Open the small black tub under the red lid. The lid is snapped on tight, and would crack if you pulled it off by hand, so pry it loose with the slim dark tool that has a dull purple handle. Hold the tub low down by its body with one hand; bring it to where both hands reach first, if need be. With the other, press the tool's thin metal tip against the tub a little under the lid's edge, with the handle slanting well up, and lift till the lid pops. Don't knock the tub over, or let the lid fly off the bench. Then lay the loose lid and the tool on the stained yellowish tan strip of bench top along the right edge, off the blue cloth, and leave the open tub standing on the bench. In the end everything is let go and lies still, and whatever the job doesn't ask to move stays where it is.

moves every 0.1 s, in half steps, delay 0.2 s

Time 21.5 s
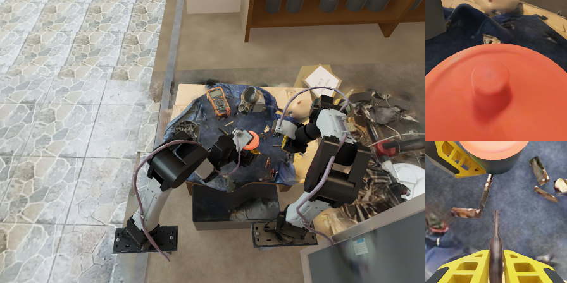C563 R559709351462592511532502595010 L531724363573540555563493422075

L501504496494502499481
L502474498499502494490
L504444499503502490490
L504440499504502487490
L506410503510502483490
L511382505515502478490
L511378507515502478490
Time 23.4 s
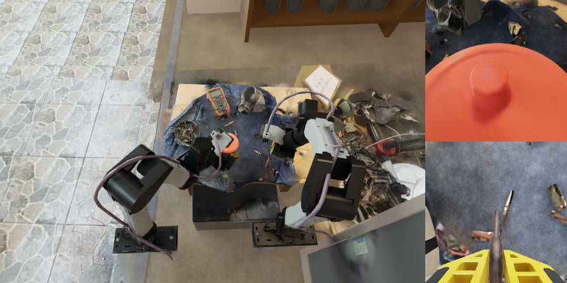C563 R545708345462591513531499595010 L507715354564548560569498428075

R454516490494508499490 L486538504504498497490
R453518496494508497490 L486550498
R454518502495508497490 L486542498
R464518501495506497490 L488518502
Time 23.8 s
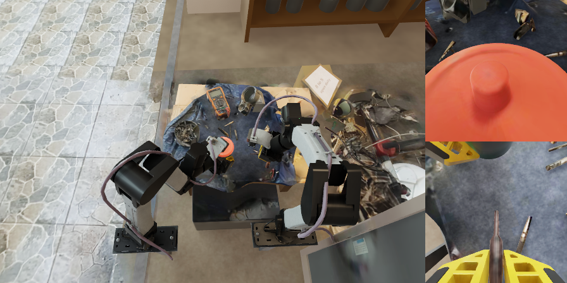C563 R535709344460591512530500595010 L505723353563548561570500428075

R472520500493508495490 L490510503
R476522503493506495490 L488516502
R480522503493506495490 L488518502
R486522502491506495490 L486520500
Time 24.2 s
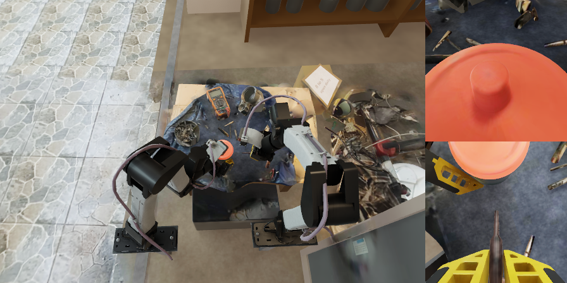C563 R529709345460591514531499595010 L505725354564545562570501428075

R488524504493504495490 L486522500494498501490
R492522503493504495490 L490518501494498501490
R498520502495502495490 L492514503494498501490
R500518502495502495490 L495510505
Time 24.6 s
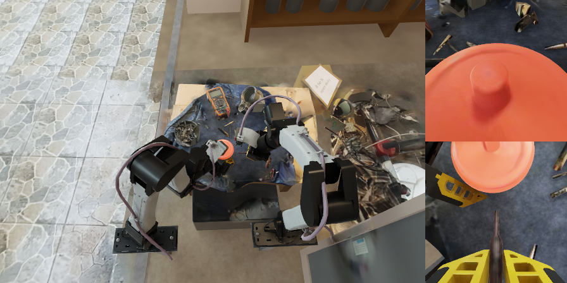C563 R526710345460591513532501595010 L506725355565543563569501428075

R500518502495502495490 L497506506496498499490
R502518502495502495490 L497504506
R502518502495502495490 L497504505
R500518502495500495490 L497504505
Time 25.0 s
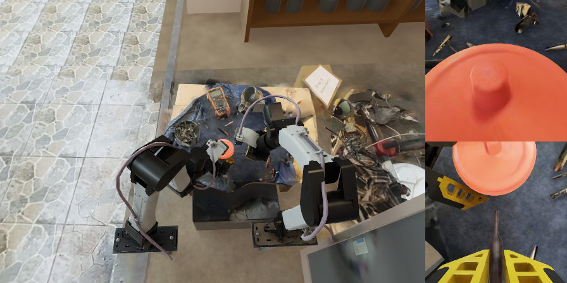C563 R526710345460591513533501594010 L506725355565543563569501428075

R500518502495502495490 L497504505
R500518502495502495490 L497504505
R500518502495500495490 L497504505
R500518502495500495490 L496504503
R500518502497500494490 L494504503
R500516502497500494490 L494504503
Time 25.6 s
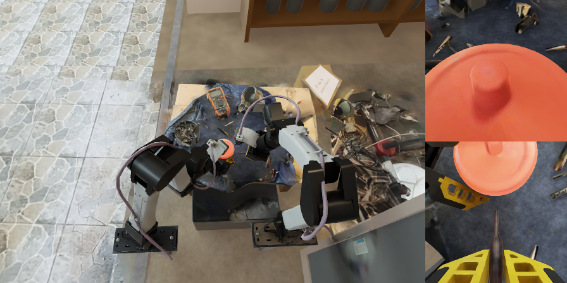C563 R526710345460591513533501594010 L506725355565543563569501428075

R502516502497500494490 L494504503
R502516502497500494490 L494504503
R500516502495500495490 L494504503
R500516502495500495490 L494504503
R500516502497500494490 L494504503
R500516502497500494490 L494504501
R500516502497500494490 L496504501
R502516502497500494490 L496504501
R500516502497500494490 L496504501
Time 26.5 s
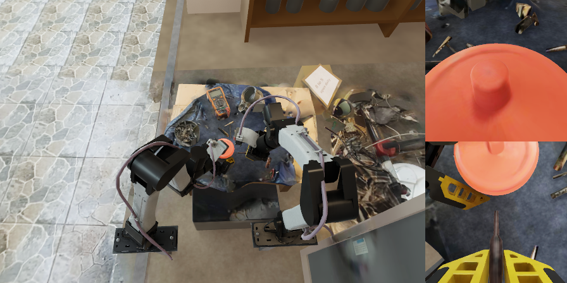C563 R526710345460591513533501594010 L506725355565543563569501428075

R502514500495500495490 L496504501
R502512500495500495490 L496504501
R502512500 L496504501
R500510500 L496504501
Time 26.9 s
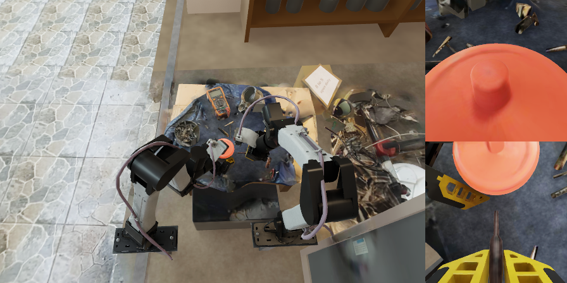C563 R526711346461591513533501594010 L506725356565543563569501428075

R500510500 L496504499
R500510502 L496504499
R502510502 L498504498
R500510502 L498504498
R500508502 L498504498
R500508502 L498504498
R495516505495502497490 L498510488496502503490
R489524508495504495490 L499514480494504503490
R484516516497504494490 L499514480494504503490
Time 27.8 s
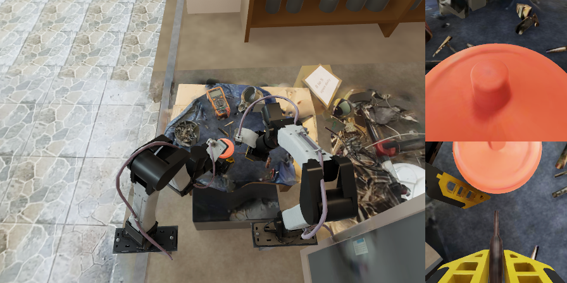C563 R526711345461591512532501595010 L506725356565543563569500428075

R481506523499504496490 L499514480494504503490
R477496523502502500490 L501514480496506503490
R473490526505500503490 L505512477496506503490
R469482523505498507490 L508518471494510503490
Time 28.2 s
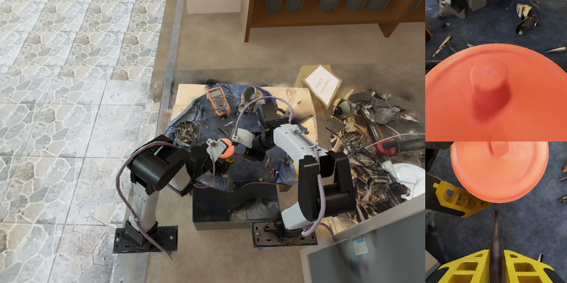C563 R523713347462592511533502594010 L506725356565543563569500428075

R464474519506496511490 L509522464493512505490
R464462519508496515490 L509528462491512505490
R463452521508494517490 L505532461491512507490
R461440522511494519490 L502536459489512508490
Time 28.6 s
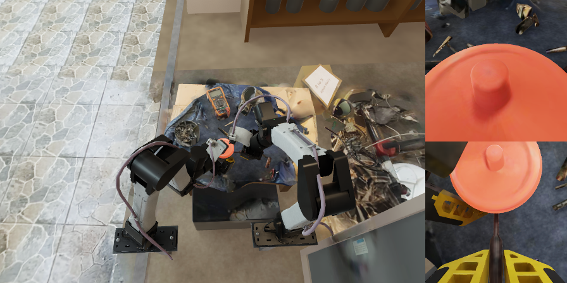C563 R522712347462592512533501594010 L506725356565543563569500428075

R459432524515494520490 L500542458487512510490
R457430522515494520490 L498544458487512510490
R456426520515492522490 L498544456487512510490
R458424520513492522490 L498546456487512510490
